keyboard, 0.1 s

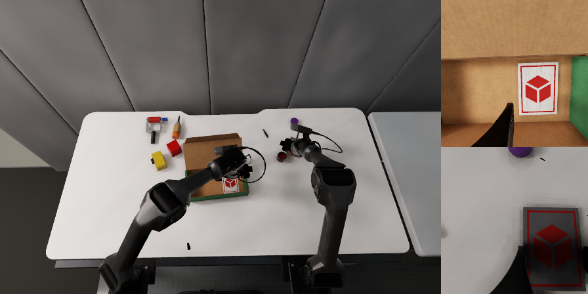R 336 1007 558, 17 87 47, 94 1 -35, 63. L 48 943 400, -2 98 17, 99 0 11, 76. Camera 1025, 1 87 49, 100 -1 0

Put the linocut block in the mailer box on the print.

R> a14 r18 s5 i1 e3 j4 x12 L> a5 r15 s4 k3 q3 l5 z10
